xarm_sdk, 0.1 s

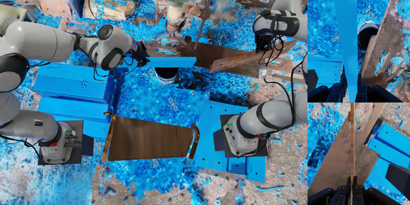R 396 -605 142, -16 -4 -99, -96 -24 17, 6. L 363 -3 156, 13 -44 -89, 99 -1 16, 22. Camera -175 -17 1163, 28 -1 -96, -4 -100 0
right.set_servo_cartesian([395.9, -605.0, 141.8, 170.3, 0.2, -75.7])
right.set_gripper_position(60)
left.set_servo_cartesian([362.6, -3.0, 155.5, 170.1, 25.6, 84.9])
left.set_gripper_position(207)

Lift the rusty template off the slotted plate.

right.set_servo_cartesian([396.8, -608.2, 177.9, 170.6, 0.2, -75.9])
right.set_gripper_position(0)
left.set_servo_cartesian([358.6, -4.8, 147.1, 164.6, 25.5, 81.1])
left.set_gripper_position(4)
